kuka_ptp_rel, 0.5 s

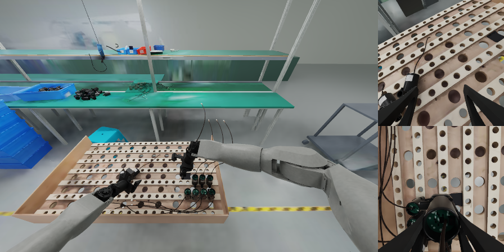R joints -68 -20 100 73 -37 -39 39, 587 92 212, -4 34 -94, 100 -3 -5, 44. L joints -3 60 -29 -88 39 5 10, 545 403 162, 73 -34 -58, -52 -84 -15, 71. Torso joints -195. Base. Camera 157 59 927, 77 0 -64, 0 -100 0

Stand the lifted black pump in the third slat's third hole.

R: PTP_REL {A1 6.68, A2 0.26, A3 -4.03, A4 -4.68, A5 12.35, A6 2.98, A7 2.12}
R: GRIP(32.8)
L: PTP_REL {A1 13.18, A2 -0.43, A3 -4.76, A4 10.98, A5 -1.97, A6 16.80, A7 13.46}
L: GRIP(71.8)
